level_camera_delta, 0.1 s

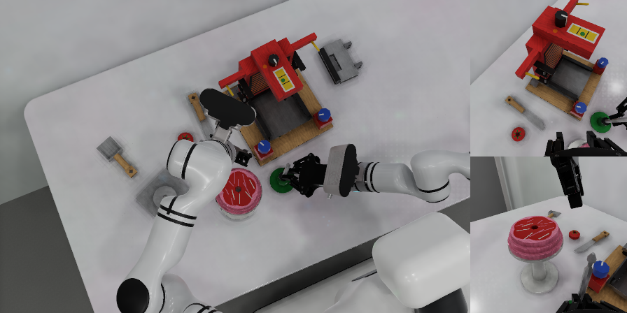R 116 1339 281, -73 66 18, 23 0 97, 8. L -1 1230 309, 17 94 30, 88 0 -48, 39. Camera 1420, 0 97 23, 100 0 0

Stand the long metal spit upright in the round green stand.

R500507500500500500492 L500500500500500500501
